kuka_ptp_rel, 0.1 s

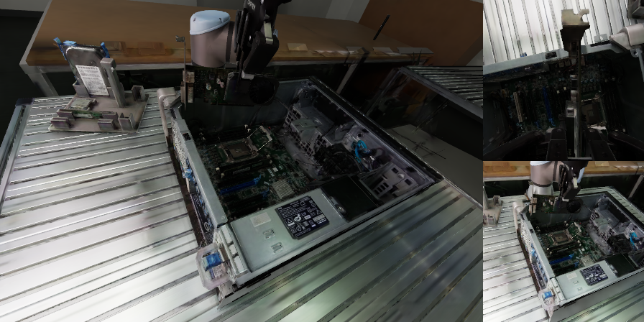R joints 62 -106 117 -103 -94 -106, 388 -78 262, -1 -7 -100, -98 21 0, 16. Camera 662 -234 415, -55 39 -74, 42 89 15

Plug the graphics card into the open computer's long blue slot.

PTP_REL {A1 2.21, A2 2.86, A3 -0.40, A4 -2.46, A5 -0.22, A6 0.02}
GRIP(0.1)
